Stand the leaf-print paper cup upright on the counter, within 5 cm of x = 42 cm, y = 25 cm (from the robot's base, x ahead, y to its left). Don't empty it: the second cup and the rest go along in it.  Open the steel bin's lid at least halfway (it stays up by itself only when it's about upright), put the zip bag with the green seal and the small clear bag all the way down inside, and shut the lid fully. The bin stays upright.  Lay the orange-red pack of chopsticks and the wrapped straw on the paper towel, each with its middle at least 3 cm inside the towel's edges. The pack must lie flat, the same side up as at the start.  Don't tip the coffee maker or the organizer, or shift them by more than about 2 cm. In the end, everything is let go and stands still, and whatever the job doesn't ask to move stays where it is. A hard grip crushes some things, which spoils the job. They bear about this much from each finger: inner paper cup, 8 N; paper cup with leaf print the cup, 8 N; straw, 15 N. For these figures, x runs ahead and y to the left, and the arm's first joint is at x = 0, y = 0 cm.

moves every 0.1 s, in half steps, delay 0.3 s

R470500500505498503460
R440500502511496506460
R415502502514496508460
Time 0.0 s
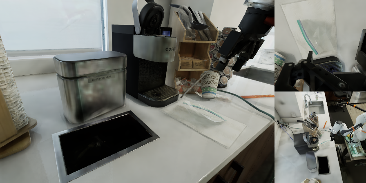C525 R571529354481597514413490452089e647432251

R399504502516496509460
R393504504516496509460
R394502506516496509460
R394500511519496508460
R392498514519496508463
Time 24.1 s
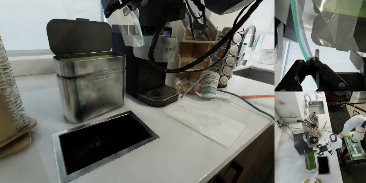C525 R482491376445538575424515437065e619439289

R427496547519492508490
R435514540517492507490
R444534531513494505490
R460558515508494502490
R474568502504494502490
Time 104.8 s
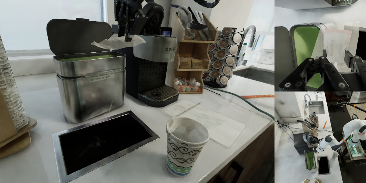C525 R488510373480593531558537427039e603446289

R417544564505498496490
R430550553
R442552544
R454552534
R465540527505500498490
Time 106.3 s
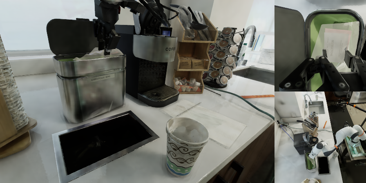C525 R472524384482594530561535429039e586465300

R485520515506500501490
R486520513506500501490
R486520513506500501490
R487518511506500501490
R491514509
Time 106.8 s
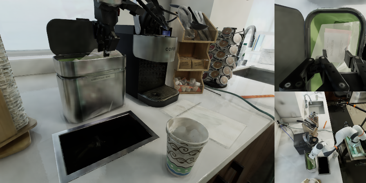C525 R472525385481594530561535429039e586465301

R494506506
hold
R499492502
R500492500
R500492500
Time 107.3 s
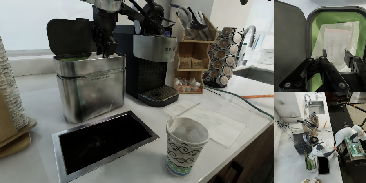C525 R470528386481593532561537430039e585467301

R501496498
R503498499
hold
hold
hold
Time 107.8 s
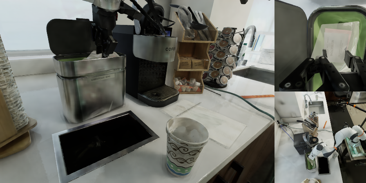C525 R470527386480592533561538430039e585467301

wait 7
R503500499499500497514
R503500499498500499513
R501498498500500500513
R498498499500500500507
hold
hold
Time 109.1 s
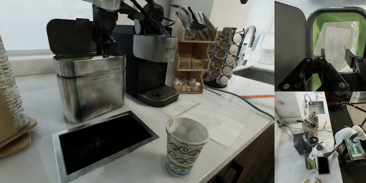C525 R470527386481593533561537430053e585467301

hold
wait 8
R503454495501500503500
R507408488504500505500
R503372477512498516500
R502354467519496524500
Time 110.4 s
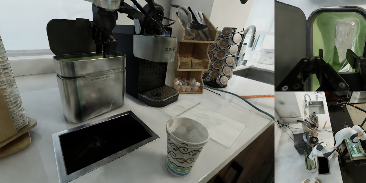C525 R470526386481593533561537430052e585466300

R499354461527496530500
R501366455531494535500
R498396465529494534500
R496420478525496529500
R483460507516498520500
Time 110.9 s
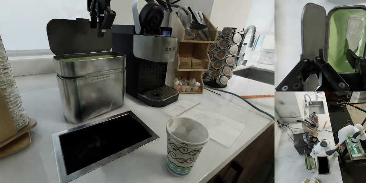C525 R466500383467584544555555437052e590458296

R467488532511498513500
R452510547507498508500
R438518560507498508500
R439538554505496507500
R448552545504496505500
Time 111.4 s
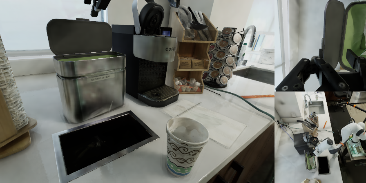C525 R463489383458575551549566443052e594453292

R459564534504496505500
R469564529504496505500
R478546520504496505500
R486530513504496505500
R493512505504496505500
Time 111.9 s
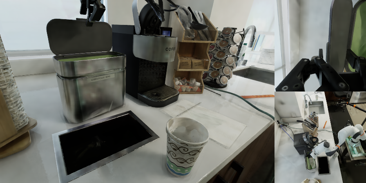C525 R457499389457574552548567443052e588460296

R497504501504498505500
R509506487504498505500
R522508476504498505500
R539514457
R557516440
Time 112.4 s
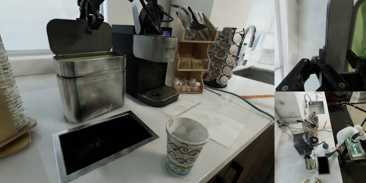C525 R455502390456573552548568444052e587461297

R569524428
R576532423497498501500
R577548425495498497500
R574560431493498496500
R563566443494498499500
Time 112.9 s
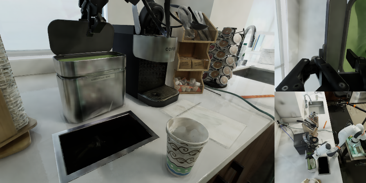C525 R460505383456572553547569446052e591456293

R553568452
R544560460
R538552464
R535536464
R536522463
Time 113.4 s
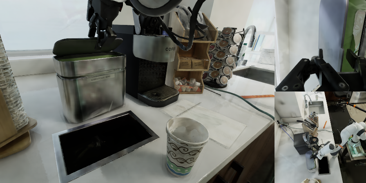C525 R468516376458575551549566443052e596449289

R544516453
R551516443
R560500430
R566480424
R569468423
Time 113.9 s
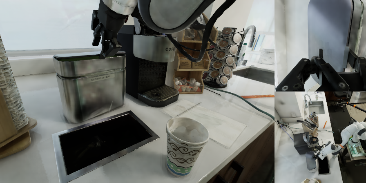C525 R472521372458575551549566444052e599446287

R558472438
R555478444
R550486450
R545490454
R542492457
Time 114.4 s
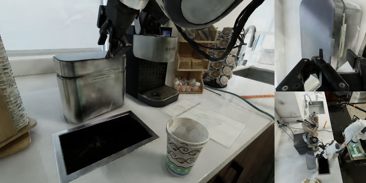C525 R478517364457574551549567444052e606441282

R537492461
R533492463
R531494467
R531494469
R531494469
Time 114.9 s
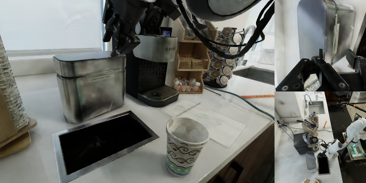C525 R483515359457574551549567444052e612438279

R527496471
R525498475
R521500477
R519502481
R517504482
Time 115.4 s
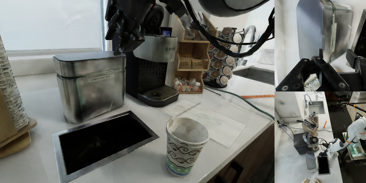C525 R485513356456574551548567444052e615437277

R516504483
R515502485
R510500490
R506498494
hold
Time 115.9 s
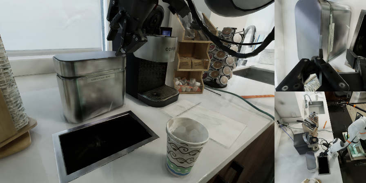C525 R487513354457575551549567444052e616436277

R496500500
R495500502
R492500502
R494500503
R494502503
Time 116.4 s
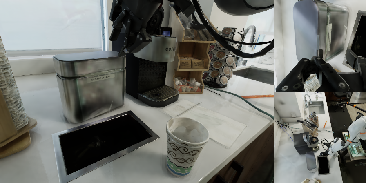C525 R488513353456575550549567444052e618435276

R495502504
R496502503
R496504503
R524510506497502496536
R554516509493506496536
R582520512489508494533
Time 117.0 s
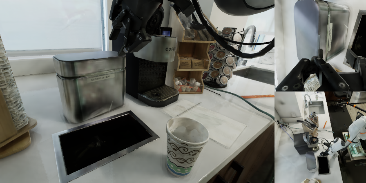C525 R488513353456574550549567444052e618435276

R580512507491506495524
R591508504491506495515
R598506499489504494506
R608510497488506493500
R593506496489504494500
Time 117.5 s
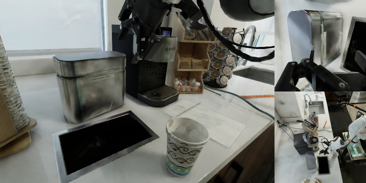C525 R497517357460577550547564439089e621434275

R596508495489504494500
R600510495489504494500
R608512497488504493500
R592508498490504493500
R595508497489504492500
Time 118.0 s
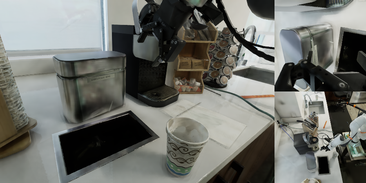C525 R511519358463580547545559433089e630432273

R599510494489504492500
R609512495487506491500
R594508494489504492500
R596508495489504492500
R599510494489504492500
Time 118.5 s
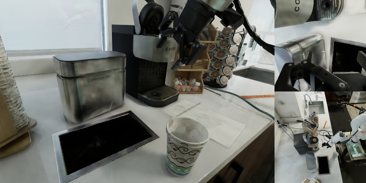C525 R527523361467584544543554428089e637431270

R608512494487506491500
R592508493489504492500
R594508494488504493500
R596508495488504493500
R605510500486504492500
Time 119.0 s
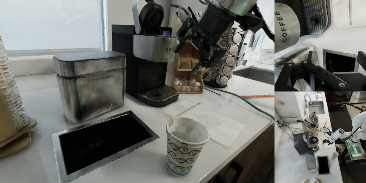C525 R542526363472587541541549423089e645431267

R588506497488502493500
R588506497488502493500
R590508498488502493500
R598512503488504493500
R581508501488502496500
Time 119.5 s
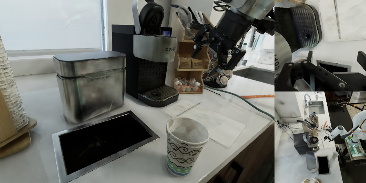C525 R557528365476590537539543419089e652432265

R584506504488502496500
R586506505487502495500
R595508510487502495500
R579506506488502496500
R579506509488502496500
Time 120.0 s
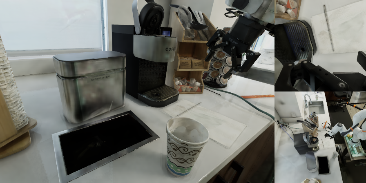C525 R570531368480592533537539415089e656432264

R581508510488502496500
R588508514488502496500
R574504510490500497500
R574504515488500496500
R576504519488500498500
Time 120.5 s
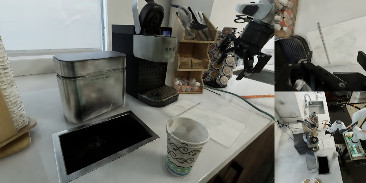C525 R586535374484594529534533412089e659433263

R583504527488500498500
R571500525490500497500
R572500530488502496500
R572504535489502494500
R580508541488502493500
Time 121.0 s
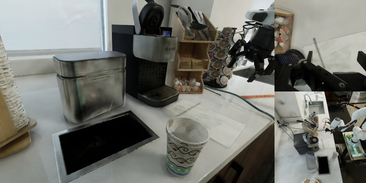C525 R600538378486596526532529410089e660433264

R569506537489500494500
R570508538489500494500
R574508540488502493500
R583510545488502493500
R568506539489500494500
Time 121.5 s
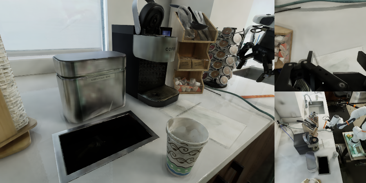C525 R613540384488597523529525408089e660433266

R569506540489500494500
R569506540488500493500
R578508545487502495500
R562506540488500496500
R561506542488500493500
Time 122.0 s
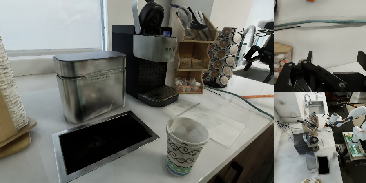C525 R627543390490598519527521406089e656433271

R563508543488500493500
R570508547487500495500
R558506540488500496500
R560506544489500494500
R562508545488500493500
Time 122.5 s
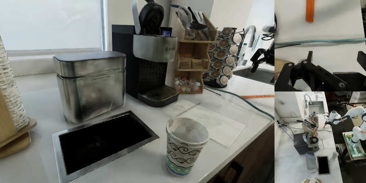C525 R641546397493599515523516404089e649433278

R569510549487500495500
R559508543489498494500
R565510544488498493500
R566512547487498495500
R571514550486500497500
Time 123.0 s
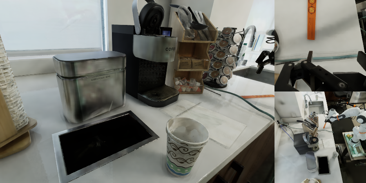C525 R655548403495599511520512403089e638435288

R556512544489500499500
R555518546489498499500
R553522549488498501500
R559524555487498502500
R543520546489498503500
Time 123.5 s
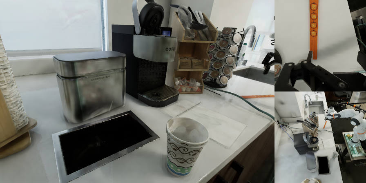C525 R669550409500600507517507402089e630441300

R541532550491498504500
R534540550491496504500
R531544551492496507500
R520538543492496507500
R513540539493496508500
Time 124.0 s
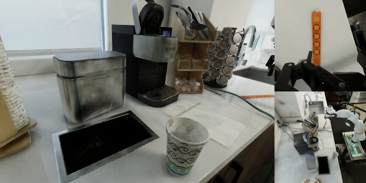C525 R681553416503600503515503401089e628449311

R503536536495494509500
R495534534497494510500
R493532530497494510500
R490528527498494512500
R489524524498494512500
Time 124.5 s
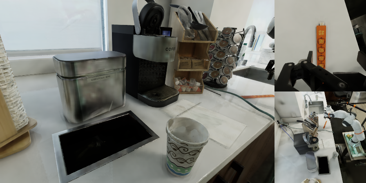C525 R688559420505600501514500401089e629455319

R489522521498494512500
R489520521498494512500
R487520520498494512500
R485518519498494512500
R482514517498494512500
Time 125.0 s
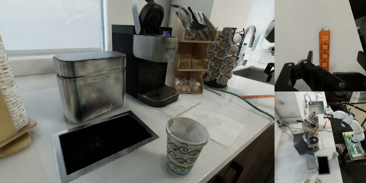C525 R691564423505600501514500401089e630459323

R479510514498494512500
R475508512498494512500
R476506510498494512500
R476506510498496512500
R482506508500496509500
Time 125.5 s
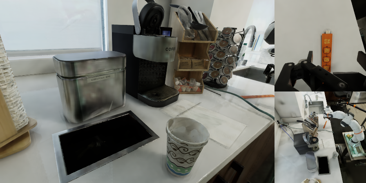C525 R692565424505600501514500401089e631461325

R490504506499498506500
R496504503
hold
hold
hold
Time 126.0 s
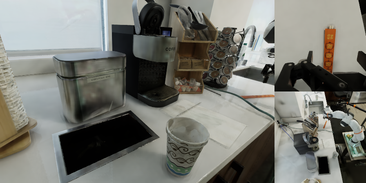C525 R689566425500600500516500401089e632462326

hold
hold
R505518503501500498463
R512534504501498498463
R515542506501498498467
R519546508501498498477
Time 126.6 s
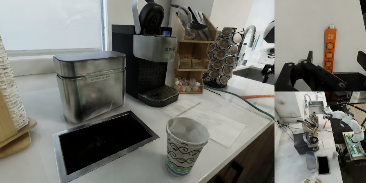C525 R689566426500600500516500401087e633463326

R518542512504500497486
R516534513505500496495
R513526514505500496500
R509520514505500496500
R509518514506498497500
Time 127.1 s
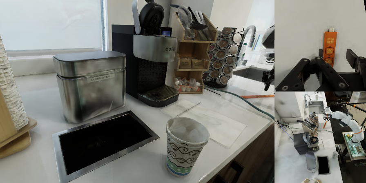C525 R690574425498600498517498401052e634466329

R509520514506500497500
R508520511505500496500
R509518509
R509512509
R508508511506500497500
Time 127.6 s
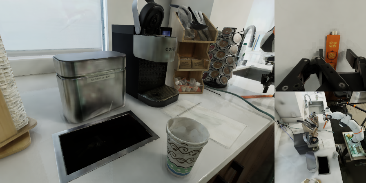C525 R690577425499600498517498401052e634468330

R508504511506500497500
R509502509
R509502509
R507502508
R506502506
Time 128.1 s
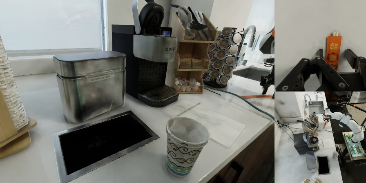C525 R690579426499600498517498401052e634468330

hold
hold
R500502496
R498500495
R498500495
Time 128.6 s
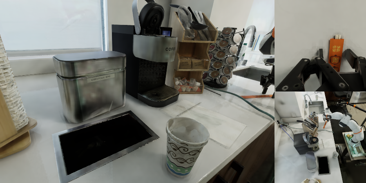C525 R691579427501600500517500401052e634469331

R497500496
R497500496
R497500496499500502460
R497500496499500502460
R497500496499500502460
R496502495499500502461
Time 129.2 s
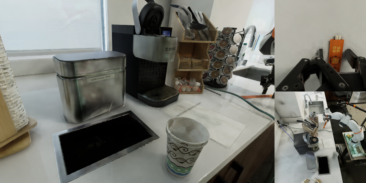C525 R692579427501600500517500401049e634469331

R494504494497500501471
R494504494497500501475
R494504494497500501475
R494504494497500501475
R494504494
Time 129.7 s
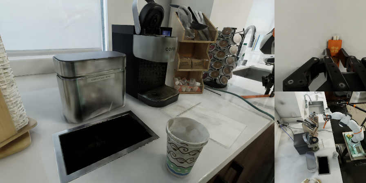C525 R692578427500600501517501401025e633468330

R494504494
R494504494
R494504494
R494504494
R494504494
R494504494
R494504494
R494504494
R494504494
R494504494
R494504494
R487496495497502501490
R478488495498506499490
R459486496498514499490
R439484494499520497490
R428482495497526496490
R427482492497526496490
R448482490498522495490
R463480489498520495490
R473480487498518495490
R477478488498518495490
